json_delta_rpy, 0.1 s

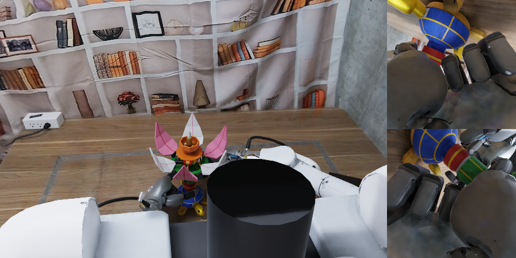R 501 5 116, -45 81 -36, -89 -37 28, 63, tips -40 -137 230, -36 -209 230, -7 -148 128, 12 -151 122, 32 -151 116. L 500 13 69, 33 -80 -50, 93 38 1, 59, tips -49 135 234, -49 205 233, -12 147 136, 10 150 133, 29 151 125. Camera -204 71 813, 80 -8 -59, -10 -99 0

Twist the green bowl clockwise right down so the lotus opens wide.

{"right": {"position": {"x": 2.5, "y": -8.3, "z": 2.8}, "rotation": {"roll": -0.1, "pitch": 0.0, "yaw": -1.3}, "grip": 0.68}, "left": {"position": {"x": -2.7, "y": 9.5, "z": 3.7}, "grip": 0.64}}
